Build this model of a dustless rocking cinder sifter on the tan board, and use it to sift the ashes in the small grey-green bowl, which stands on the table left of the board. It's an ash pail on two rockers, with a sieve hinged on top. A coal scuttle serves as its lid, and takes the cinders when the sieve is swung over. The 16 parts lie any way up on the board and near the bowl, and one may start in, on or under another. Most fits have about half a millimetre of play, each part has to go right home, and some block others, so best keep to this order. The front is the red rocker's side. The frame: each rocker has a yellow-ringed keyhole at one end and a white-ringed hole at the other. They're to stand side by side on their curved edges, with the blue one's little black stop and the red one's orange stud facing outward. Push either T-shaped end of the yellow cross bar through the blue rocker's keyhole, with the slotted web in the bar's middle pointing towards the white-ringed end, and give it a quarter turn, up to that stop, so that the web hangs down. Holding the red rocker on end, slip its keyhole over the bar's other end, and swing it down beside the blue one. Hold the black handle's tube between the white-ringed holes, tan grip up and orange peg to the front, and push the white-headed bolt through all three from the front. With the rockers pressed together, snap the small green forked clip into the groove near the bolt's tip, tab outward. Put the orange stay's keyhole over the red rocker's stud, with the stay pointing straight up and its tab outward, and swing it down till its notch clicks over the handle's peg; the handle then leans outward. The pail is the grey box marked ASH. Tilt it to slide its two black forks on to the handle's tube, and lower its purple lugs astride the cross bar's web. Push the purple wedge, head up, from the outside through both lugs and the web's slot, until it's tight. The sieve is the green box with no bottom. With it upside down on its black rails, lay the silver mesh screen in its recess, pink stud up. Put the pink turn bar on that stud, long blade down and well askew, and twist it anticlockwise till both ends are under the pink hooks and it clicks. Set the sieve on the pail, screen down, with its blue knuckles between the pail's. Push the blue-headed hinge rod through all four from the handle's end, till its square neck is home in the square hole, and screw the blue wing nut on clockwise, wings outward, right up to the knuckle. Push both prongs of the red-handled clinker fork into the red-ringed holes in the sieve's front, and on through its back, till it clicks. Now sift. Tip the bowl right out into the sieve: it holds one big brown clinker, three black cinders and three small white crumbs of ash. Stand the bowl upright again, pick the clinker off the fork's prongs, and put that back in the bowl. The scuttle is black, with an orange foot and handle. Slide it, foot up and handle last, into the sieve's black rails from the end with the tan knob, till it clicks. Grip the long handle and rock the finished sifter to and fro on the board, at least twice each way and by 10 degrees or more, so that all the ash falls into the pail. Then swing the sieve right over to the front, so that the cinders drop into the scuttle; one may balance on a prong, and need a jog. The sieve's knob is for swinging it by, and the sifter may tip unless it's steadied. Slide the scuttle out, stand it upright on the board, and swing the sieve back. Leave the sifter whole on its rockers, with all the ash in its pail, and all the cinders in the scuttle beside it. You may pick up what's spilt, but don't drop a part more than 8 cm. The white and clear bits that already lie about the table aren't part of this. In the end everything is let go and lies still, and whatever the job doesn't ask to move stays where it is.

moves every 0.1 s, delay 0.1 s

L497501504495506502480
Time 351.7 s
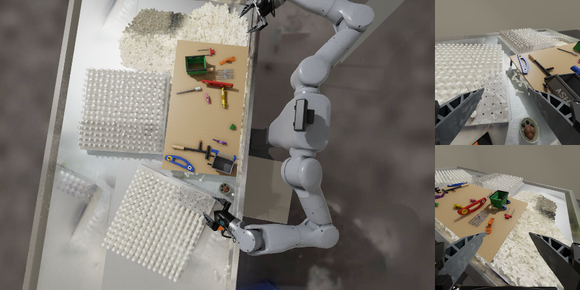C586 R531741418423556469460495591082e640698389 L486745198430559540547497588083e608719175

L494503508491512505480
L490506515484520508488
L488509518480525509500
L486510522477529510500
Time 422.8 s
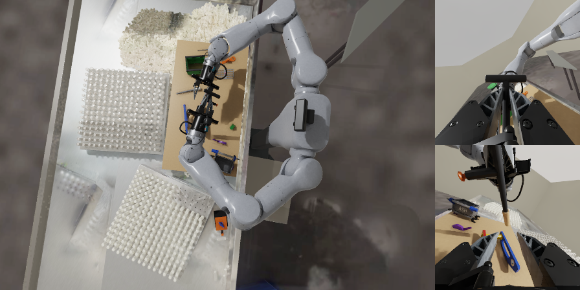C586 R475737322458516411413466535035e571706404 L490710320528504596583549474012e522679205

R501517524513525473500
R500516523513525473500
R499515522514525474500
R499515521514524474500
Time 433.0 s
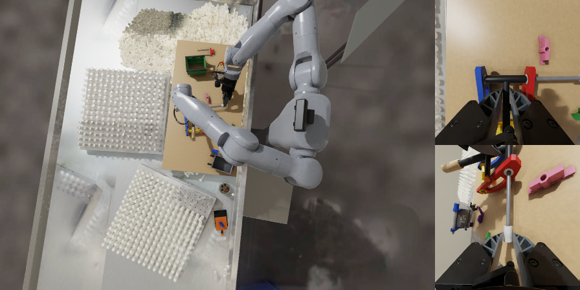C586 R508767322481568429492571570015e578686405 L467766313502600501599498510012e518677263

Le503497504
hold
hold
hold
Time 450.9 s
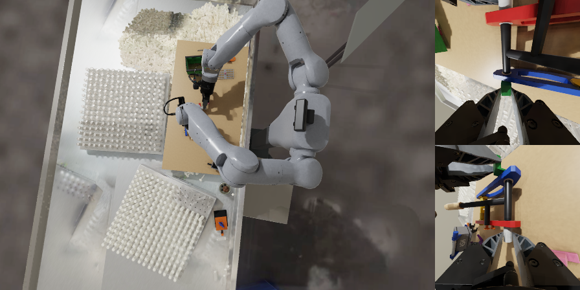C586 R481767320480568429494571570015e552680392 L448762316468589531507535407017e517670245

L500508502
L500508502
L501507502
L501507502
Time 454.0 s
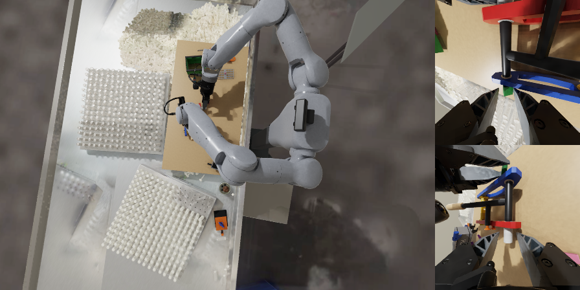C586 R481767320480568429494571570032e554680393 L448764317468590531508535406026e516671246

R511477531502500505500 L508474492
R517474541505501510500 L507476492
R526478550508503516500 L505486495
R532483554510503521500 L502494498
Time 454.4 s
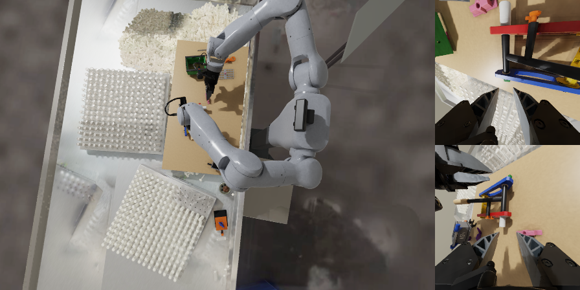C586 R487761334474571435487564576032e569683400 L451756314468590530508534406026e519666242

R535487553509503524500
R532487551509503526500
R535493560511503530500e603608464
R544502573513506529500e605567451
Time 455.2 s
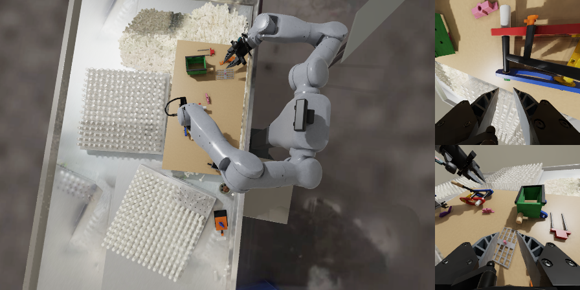C586 R512759378428557460462515591032e633725389 L451755314468590531508535407026e519665241

R528518536506503510500
R519514524504503507500
R509507511502501503500
R504503503
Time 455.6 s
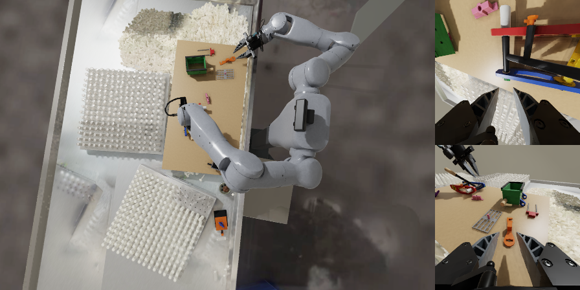C586 R523765392419549469464500593032e644725379 L451755314468590531508535407026e519665241

hold
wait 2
R491505497
R481511494500501501500
R478513492
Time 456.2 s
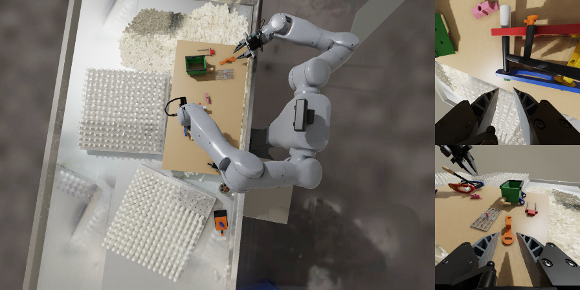C586 R521767392419549469465501594032e643725379 L451755314468590531508535407026e519665241

R479511491
R484508493
R488506495
R494503498
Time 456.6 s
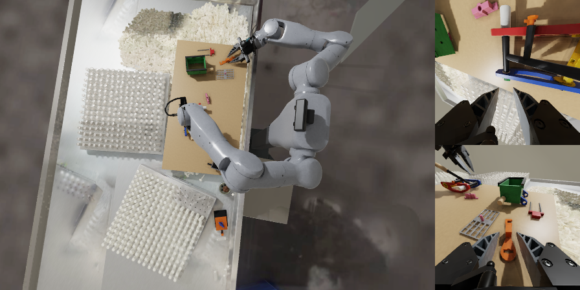C586 R514771389418549469465501594032e639728382 L451755314468590531508535407026e519665241

R498501499
hold
hold
R499500500500500500468
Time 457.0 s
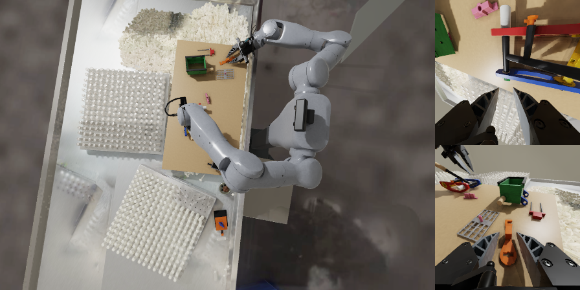C586 R513772389418549469465501594032e638728383 L451755314468590531508535407026e519665241

R499500500500500500468
R500500500500500500482
R500501500500500500490
R500501500500500500490
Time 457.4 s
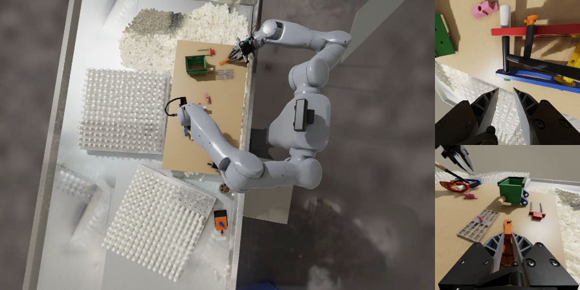C586 R513771389418549469465501594011e638728383 L451755314468590531508535407026e520665241

R500500500500500500490
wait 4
R500494500 L506492494504501505513
R500487500 L513484488509502509513
R500483499 L524472476517504512508
R500484499 L532464470523506515500
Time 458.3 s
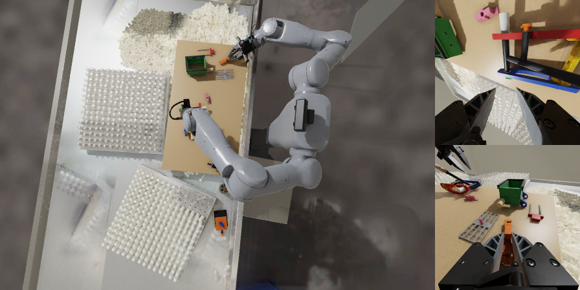C586 R513769389418549469465501594011e638728383 L455751312461583540501544410038e523661231

R500491499 L537460465528509514500
R500496499 L539460466532513511500
L530467469531512508500
L524474474528510505500
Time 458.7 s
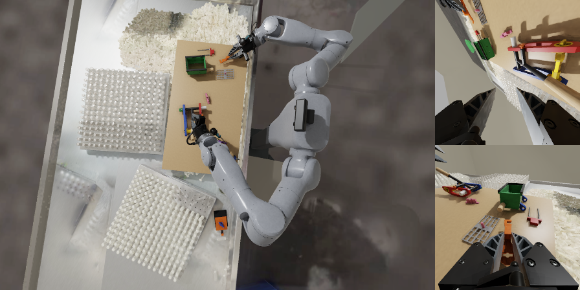C586 R513766389418549469465500594011e639727383 L468734300457550575476574437039e537662199

L516483482520507503500
L510489486514505502500
L505496494507503501500
L499502496e502508495
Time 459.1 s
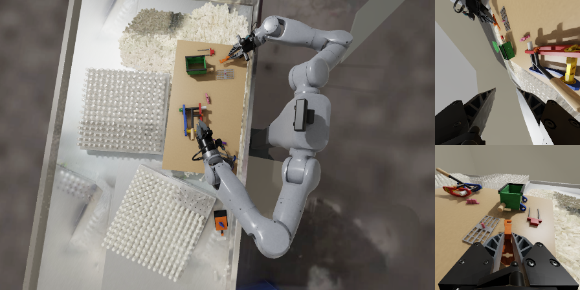C586 R513765389418549469465500594011e639727383 L475727294464527589467586461039e544673184

L499502499e500505498
hold
hold
hold
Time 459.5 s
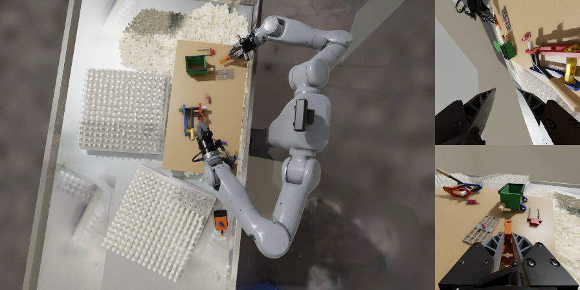C586 R513765389418549469465500594011e639728383 L475727294465525590467587463039e545675183

hold
R495496490499498501490
R490492480498497503490
R481485464497494506490
R476481453496492507490
R473477445495490508490
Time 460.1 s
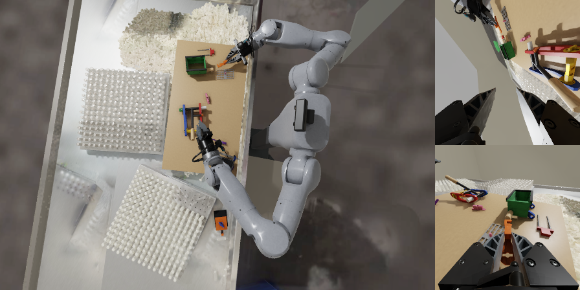C586 R508762379418544463460502592011e636729384 L475727294465526590467587462039e545675183

R472476443495490509490
R471475443495490509490
R471475442495490509490
R472475442495489509490
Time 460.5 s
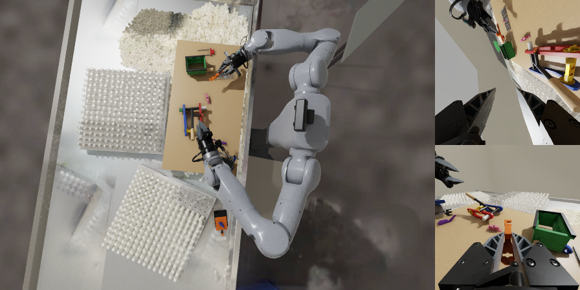C586 R497753357419531450449504586011e627732389 L475727294465526590467586462039e545675183

R472475442495489509490
R472475443495490509490e450495523
R471474444495490509490e445497518
R472476445497490509490
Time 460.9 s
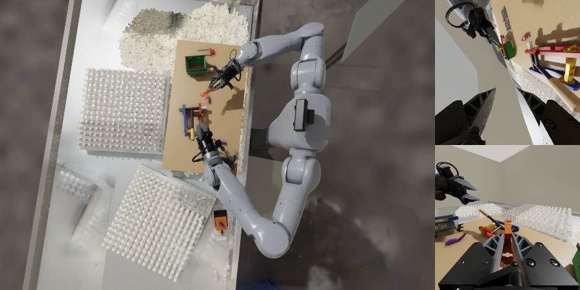C586 R488745336423518439439505579011e612733396 L475727294465526590467586462039e545675183

R470472446496490510490
R473472452495492510490
R475474457495493509490
R482482467496495506490
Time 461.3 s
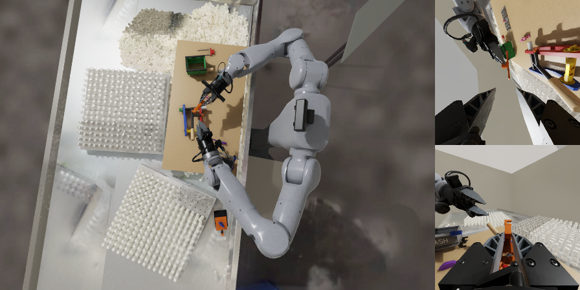C586 R476736313431505427427501569011e591742394 L475727294465526590467586462039e545675183

R486486477497496504490
R493493489498498502490
R496497497
hold
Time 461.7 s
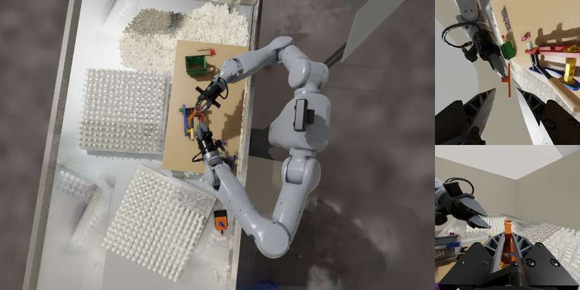C586 R472731305435499424424501565011e582748389 L475727294465526590467586462039e545675183

hold
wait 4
L496503511500499500500
L492506522500498501500
L493509527
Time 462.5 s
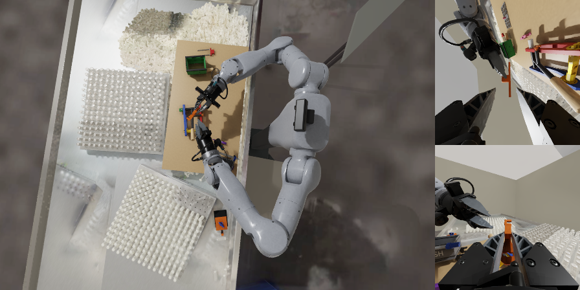C586 R472731305435499424424500565011e582748389 L473727296463525589467586462039e543674185

L494509525
L495506519
L497504514
L499502508
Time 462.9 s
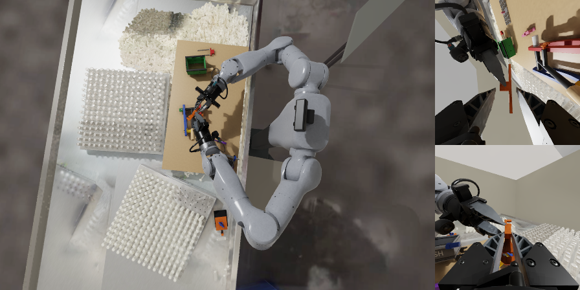C586 R472731305435499424424500565011e582748389 L470730304462525589467586462039e535673192

L501500504
hold
hold
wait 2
L501499501501500500461
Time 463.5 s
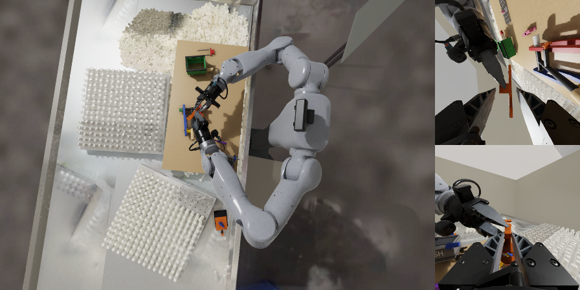C586 R472731305435499424424500565012e582748389 L470731305463525589467586462039e534673193

L500499501501500500461
L501501500500500500475
L501500500500500500479
L501500500500500500479
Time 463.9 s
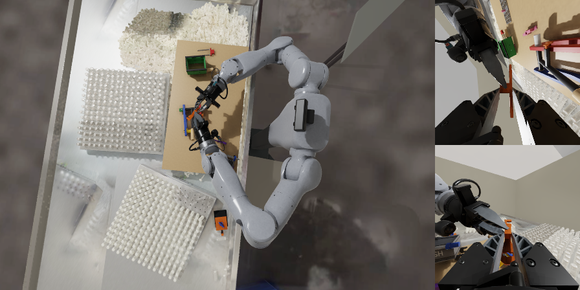C586 R472731305435498424424500565012e582748389 L470730305462525589467586462022e534673193

L501501500500500500479
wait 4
R500500500500500500519
R500500500500500500519
R500500500500500500515
hold
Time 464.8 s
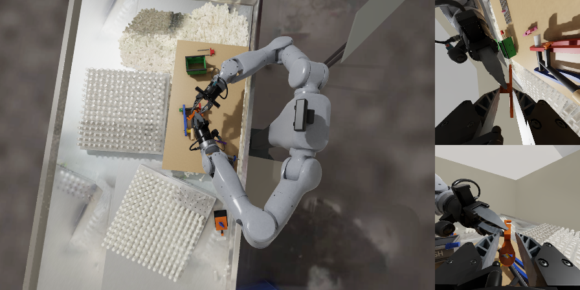C586 R472731305435498424424500565028e582748389 L470730305462525589467586462022e534673193

hold
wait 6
R506500506 L499497490
R511500512 L497493480
R513501515 L494486464
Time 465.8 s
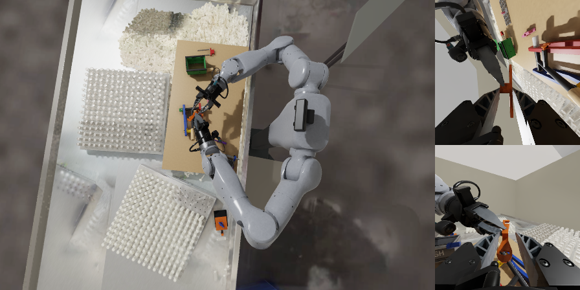C586 R473731307435498424424501565029e583747390 L471730303463525589467586462022e536674191

R513501514 L493483454
R508501508 L490480445
R503501502 L490478442
L489477441
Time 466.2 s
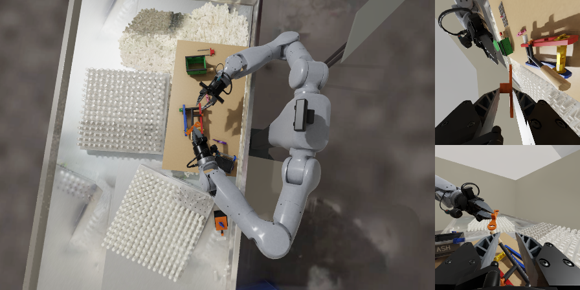C586 R477732311434499425425500566029e588744393 L469725285464526590467586462022e547676181

L489477441
L490479448
L491481455e520524487
L494486468e513519492
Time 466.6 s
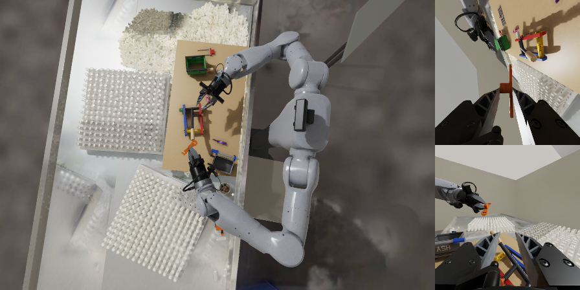C586 R477732311434499424424500566029e588744393 L467719263464526590467586462022e559684173

L494488476
L497493489
L498495496
L499497500
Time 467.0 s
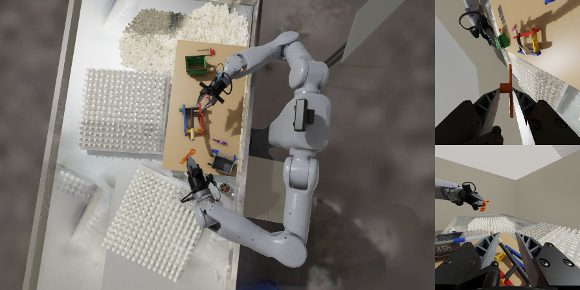C586 R477731311435499424424500565029e588744393 L465716255462525589467587462022e563688171

L499497500
L499498500
L500498501
L500498501
L500498500
L500498500
L499498501
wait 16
R500501503501501500500e501498502
R499503509504502502500e503494504
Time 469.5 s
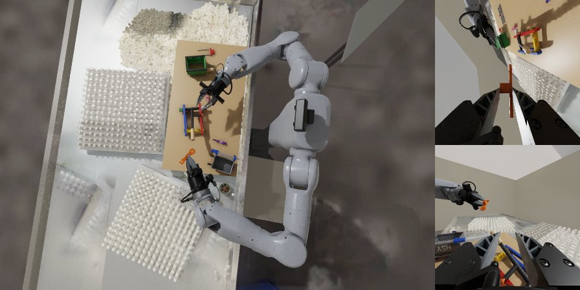C586 R477731311435499424424500565029e588743393 L465715256462525589467586462022e563688171

R496506517508503504500e505489508
R494509526513504505500e507484511
R493511535517505506500e509478514
R494510541521506508500e511471517
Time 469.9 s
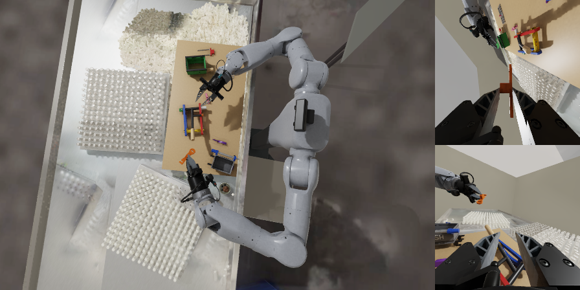C586 R476733318432504427427486567029e590739397 L465715256462525589467586462022e563688171

R494510545525505510500e511464518
R495507547529503511500e510458518
R496505547533502511500e509452517
R498500545536499512500e506447515
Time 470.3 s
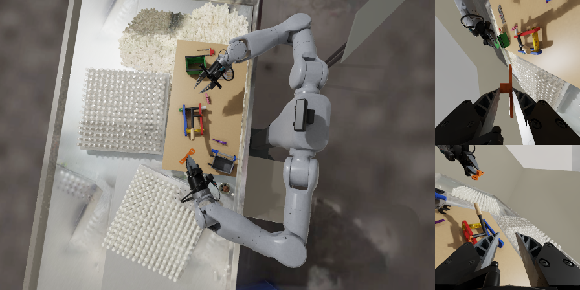C586 R474736335426518435436451559029e594724403 L465715256462525589467586462022e563688171

R498497540539495512500e503442512
R498495535542492512500e498437508
R498492528543488511500e493434503
R496483524546485512500e490433497
